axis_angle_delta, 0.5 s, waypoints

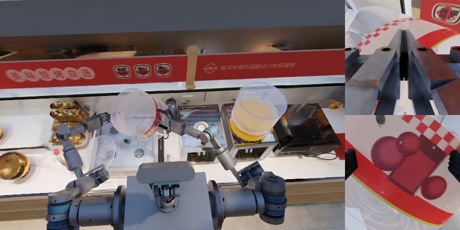R 573 43 529, 63 69 -35, -48 -1 -88, 93. L 661 313 464, 61 -73 -31, 35 -10 93, 0. Camera -159 -5 1613, 56 -3 -82, -6 -100 0

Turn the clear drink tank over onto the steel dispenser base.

right position: -1.6 -1.6 1.9; rotation: -0.34 -0.68 0.65 11.2
left position: -1.9 -2.5 0.7; rotation: -0.90 0.20 -0.38 4.0
